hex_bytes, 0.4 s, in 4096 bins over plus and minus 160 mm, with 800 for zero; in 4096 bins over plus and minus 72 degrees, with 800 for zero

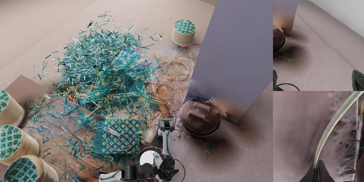R 216 1647 355, 10 100 -2, -81 9 58, 3. L 196 1206 301, 93 15 32, 36 -40 -85, 98. Camera 1751, 0 84 54, 100 0 0

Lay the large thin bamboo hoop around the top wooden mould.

7EE8C38057D67F8800FFF80080080080080080000C
